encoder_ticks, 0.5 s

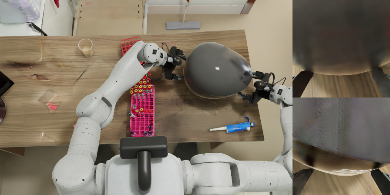R joints -92 -14 79 -66 34 -20 60, 423 -459 106, 54 55 -64, 83 -48 29, 82. L joints 32 -92 -33 -49 4 10 -60, 508 -202 112, 5 -71 -70, -93 22 -30, 82. Camera -46 -6 1268, 34 -1 -94, -3 -100 0
1005,1889,2951,1292,2437,1825,2732,82,2410,1007,1669,1488,2094,2158,1364,82

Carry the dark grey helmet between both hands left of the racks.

1007,1886,2952,1280,2444,1819,2742,82,2406,993,1659,1486,2085,2146,1365,82
